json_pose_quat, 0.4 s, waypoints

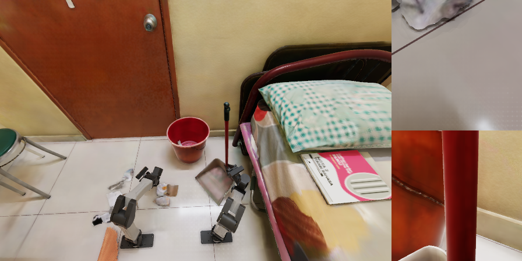R 408 -358 173, 90 43 -2, 43 -89 15, 17. L 346 211 46, 37 56 -74, 81 -58 -3, 38. Camera -86 -115 1209, 62 -3 -78, -5 -100 0
{"right": {"position": [0.408, -0.358, 0.173], "rotation": [0.104, -0.682, -0.210, -0.693], "gripper": 0.017}, "left": {"position": [0.346, 0.211, 0.046], "rotation": [0.178, -0.831, -0.422, -0.316], "gripper": 0.038}}

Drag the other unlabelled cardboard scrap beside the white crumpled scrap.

{"right": {"gripper": 0.000}, "left": {"position": [0.321, 0.281, 0.055], "rotation": [0.223, -0.754, -0.547, -0.288], "gripper": 0.035}}
